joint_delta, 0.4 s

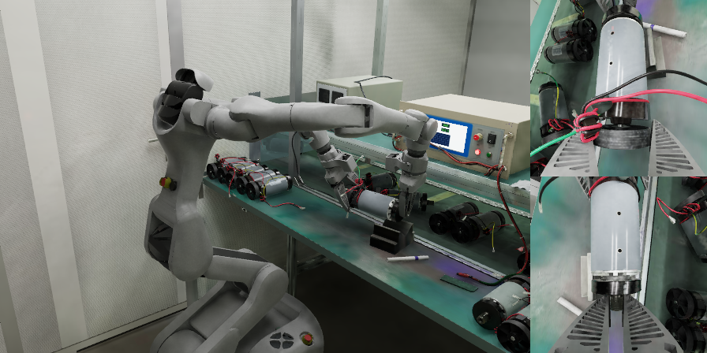R joints 48 -69 -133 -79 20 4 65, 422 -431 139, 17 16 -97, 98 7 19, 20. L joints -8 0 83 -87 -44 75 -9, 412 -221 118, 43 -32 -85, -90 -8 -43, 101. Base. Camera -919 -1244 815, 61 71 -34, 76 -65 0

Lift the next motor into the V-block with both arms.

R469507509596498589506487 L498413508607514480496488 B500500500
